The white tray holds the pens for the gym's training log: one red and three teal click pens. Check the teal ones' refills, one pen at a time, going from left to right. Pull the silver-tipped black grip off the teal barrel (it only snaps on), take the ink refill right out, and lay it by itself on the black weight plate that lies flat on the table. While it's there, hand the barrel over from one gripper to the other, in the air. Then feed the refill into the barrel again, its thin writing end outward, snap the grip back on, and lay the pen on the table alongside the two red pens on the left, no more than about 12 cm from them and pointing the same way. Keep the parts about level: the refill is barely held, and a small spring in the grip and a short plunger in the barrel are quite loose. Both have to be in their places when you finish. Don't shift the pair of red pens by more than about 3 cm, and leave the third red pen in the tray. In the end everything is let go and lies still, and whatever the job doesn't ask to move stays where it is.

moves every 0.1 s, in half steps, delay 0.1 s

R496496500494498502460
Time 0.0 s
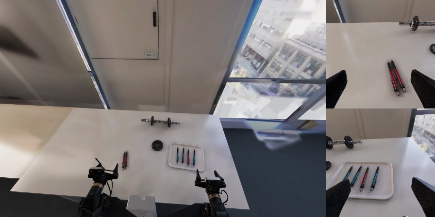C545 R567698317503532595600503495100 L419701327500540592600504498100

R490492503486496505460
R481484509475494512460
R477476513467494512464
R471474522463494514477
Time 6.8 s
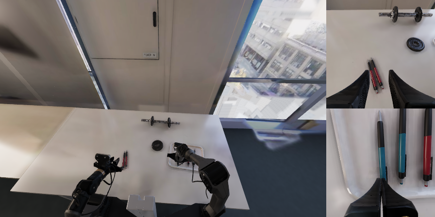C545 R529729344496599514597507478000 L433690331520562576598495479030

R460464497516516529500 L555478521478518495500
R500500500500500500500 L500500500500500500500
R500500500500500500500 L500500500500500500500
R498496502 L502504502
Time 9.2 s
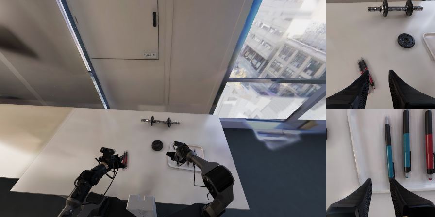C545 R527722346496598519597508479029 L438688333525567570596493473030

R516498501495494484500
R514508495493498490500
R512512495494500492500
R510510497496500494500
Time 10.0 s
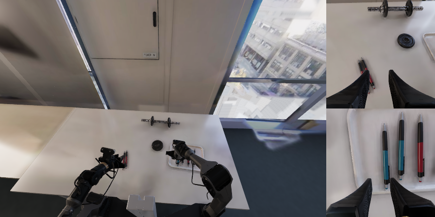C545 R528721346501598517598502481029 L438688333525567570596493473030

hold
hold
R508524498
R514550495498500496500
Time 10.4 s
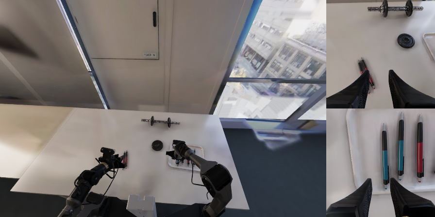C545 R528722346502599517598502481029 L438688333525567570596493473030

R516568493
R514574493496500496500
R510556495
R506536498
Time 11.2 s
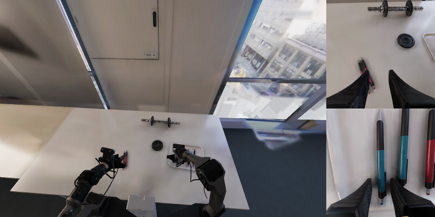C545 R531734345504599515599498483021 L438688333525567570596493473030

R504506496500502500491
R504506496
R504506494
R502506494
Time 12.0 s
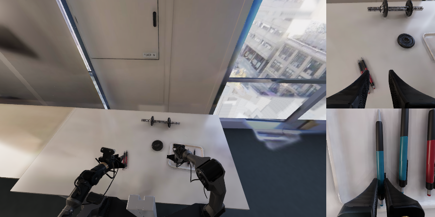C545 R531734346504599516598499482009 L438688333525567570596493473030

R502504494498500500492
R502496496 L518504501492508501500
R502488496 L538508504484514499500
R502472494 L560512504478522497500
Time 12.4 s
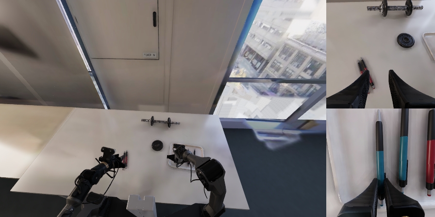C545 R531734346504599516598499482009 L440688334527569567595492470030

R502456496 L574514503474524498500
R490450493503508514492 L582516503472526498500
R475448492508518528492 L586518503472526498500
R476458498510516525492 L560514500480516497500
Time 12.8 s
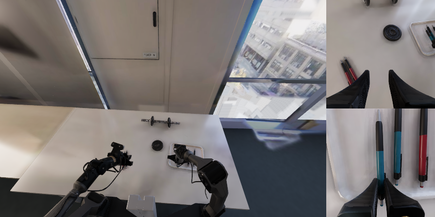C545 R531730343501599514598502478009 L453690335536578551590486459030

R468464494512518529492 L562514500480516499500
R461466492514520531492 L570516500478518499500
R466468496514516527492 L558510498482516499500
R459468493514518531492 L562512498482516499500
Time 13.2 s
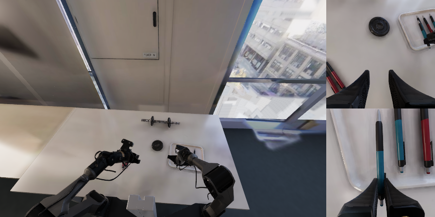C545 R528728339490598518594515469009 L463693337540583539586480453030

R453468489516520535492 L572514497480518499500
R457470491516518529492 L562512498482516501500
R453468491518518531492 L566514498480516501500
R451466489520520533492 L572516497478518501500
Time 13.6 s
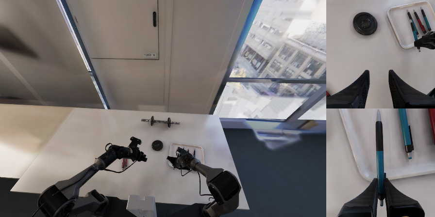C545 R523726336479595525587529461009 L473695338543586527582475448030

R457468493518516529492 L562514496482516499500
R455468491518518531492 L566514494482518499500
R453466489522520535492 L572514495480520499500
R457466493520516529492 L562512494482518501500
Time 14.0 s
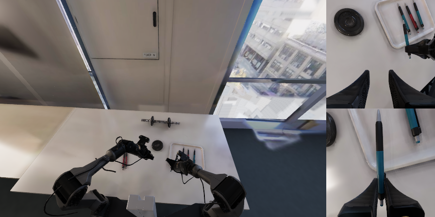C545 R518725331469589535578544456009 L485697339545588514577469444030

R457466493522518531492 L564512492480518501500
R453464491524518535492 L570514492478520501500
R460466495522514529492 L558512490482516501500
R460462497524516529492 L558514490482518499500
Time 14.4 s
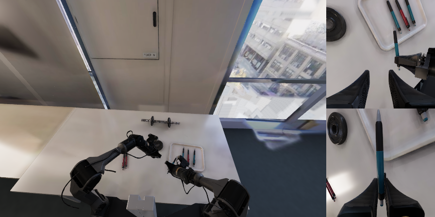C545 R513724328462581544568557454009 L494699340546589502573464441030

R462462496526516528492 L558514490480518499500
R466464496524514527492 L552512491482518499500
R468464496522514527492 L545512487484516501500
R470468498520514525492 L537512486486514501500
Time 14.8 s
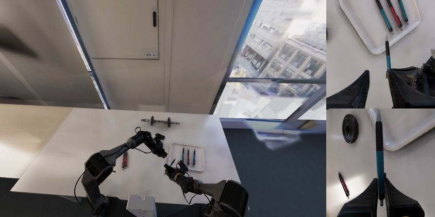C545 R508721325455569556555571456009 L504702341546588490567458439030

R472472500519514523492 L533510486486514501500
R478476501515512519492 L527510484488512501500
R482480503511508515492 L519504485490510501500
R482480501511508513492 L513506485494506500500
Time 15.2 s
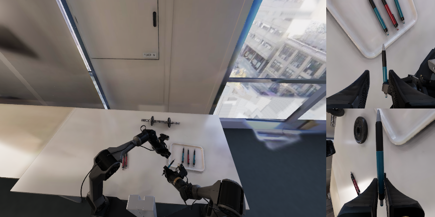C545 R506719324453561564546579459009 L509705341545588483564455438030

R482482501513510515492 L509508483
R482482501513512515492 L509510483
R484482499513512517492 L509512485
R484480499515510517492 L509514485
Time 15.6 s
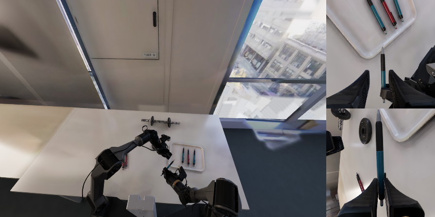C545 R504719323453555569541583461009 L510706340545587481564454438030

R486482503511508513492 L505512490
R488484505507504510492 L503508490
R490486505504502506492 L501504490
R490488503 L499502490
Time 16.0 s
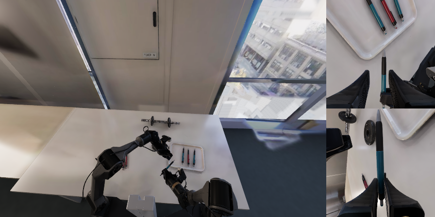C545 R504718323453550573535586464009 L511707340544587480563454438030

R490490503 L499502490
R492490504 L499502490
R492490504 L499502492
R492492502 L500500494
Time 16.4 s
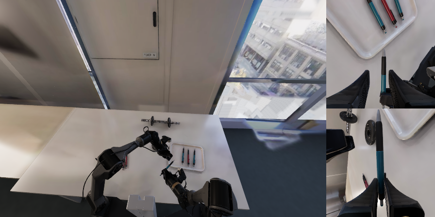C545 R504717323453549573535587465009 L511708339544587479563454438030

R492492502
R494494502
R496496500 L500496500
L500494500
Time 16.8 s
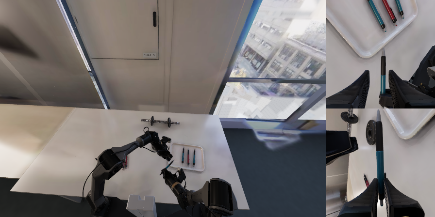C545 R503717324453548574534587465009 L511708338544587479563453438030

L502496500
L500496500
hold
hold
hold
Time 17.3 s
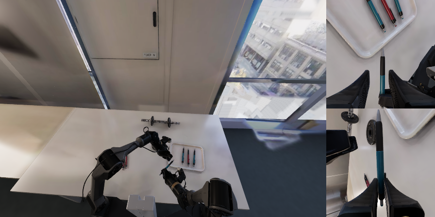C545 R503717323453548574534587465009 L511708338544587479563454438030

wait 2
L514518493
L527534486
L535548484
L535558484
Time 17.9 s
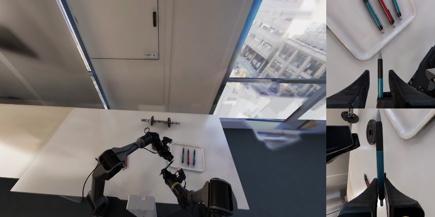C545 R503717323453548574534587465009 L514710337545587480562454437030

L521546491
L512534495
L508524498
L504522498
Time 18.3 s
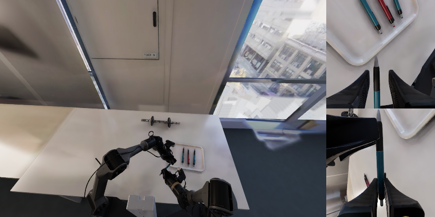C545 R503717323453548574534587465009 L517715335545587480563454437030

L504520498
L502518498498500500482
L500514498498500500482
L500514498500500500491
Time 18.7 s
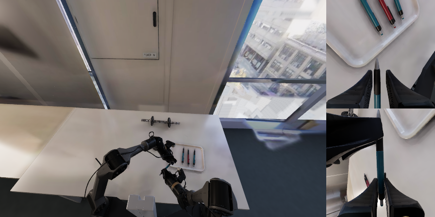C545 R503717323453548574534587465009 L518716335545587481563453437014

L500512498
L500510498
L500508498
L500506498498500502487
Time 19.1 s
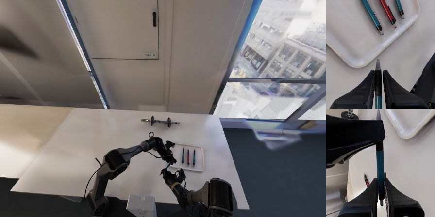C545 R503717323453548574534587465009 L518717335545587480563453438013

L500504500498500502487
L500502498498500500491
L500502498500500500491
L500502500500500500491
R494500496 L502502504
R487500491498496502492 L506500508502498498491
R481500487 L509498509504498496492
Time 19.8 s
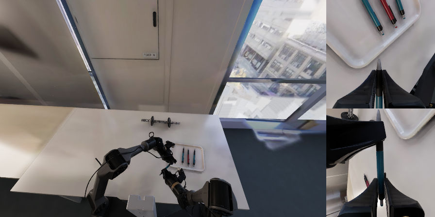C545 R503717323453548574534587464009 L518718335545587480563453438009

R477500483498494502492 L511496513506496496491
R477498485498494502492 L509496515506496496492
R479496489500494502492 L509494517506496494491
R477496491500492502492 L509492519506496494492
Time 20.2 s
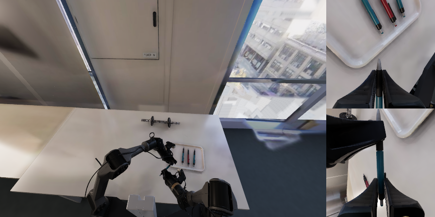C545 R503717323454549574533587463009 L518718334545587479562453438009

R477496491500492502492 L509492517506496496491
R479496491500492502492 L509492517506494496491
R479496491500492502492 L509492517506494496492
R479496491500494502492 L509492517506496496491
R481496491500494502492 L509492515506496496492
R479496487 L505494512504496496492
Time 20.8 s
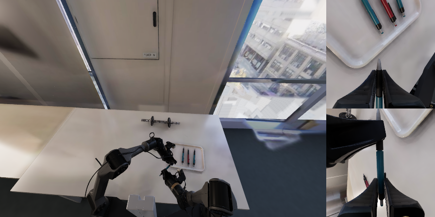C545 R503717323454549574533587463009 L518718334545587479562453437009

R477498483502496500492 L502494508504498498492
R479498483 L502494506
R500504494504506498492 L495498486496504502492
R512508499504512496492 L492500472490508507492
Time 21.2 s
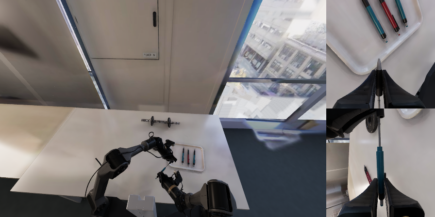C545 R496717318448548571534587465009 L519718339548587485564454438009

R514508503504514494492 L490500469490508507492
R520506507502512494492 L490500469490508507492
R527508512502512494492 L488502471492508506492
R527508512502510496492 L488500471492508506492
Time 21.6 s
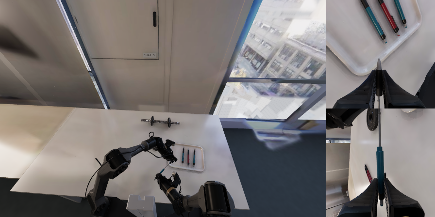C545 R494716316449548572534588466009 L519718339548587485564454438009

R527508514502510496492 L488500473492508506492
R527508514500510496492 L488502473492508506492
R525508512500510496492 L488502473492508506492
R523506513500508496492 L488502475492508506492
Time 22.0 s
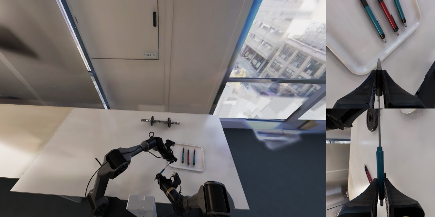C545 R495717317450548573533588465009 L519718338547587484563454438009

R519506509502506496492 L491500483494506504492
R512504505 L493500490
R506502502
hold
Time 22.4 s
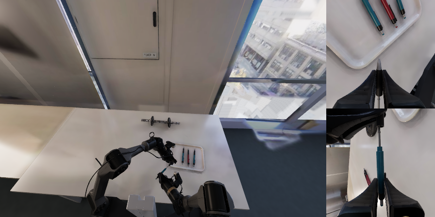C545 R497717318453548574534587465009 L518718335545587480563453438009

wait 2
R502502498
R502504496
R496504492
R491504487
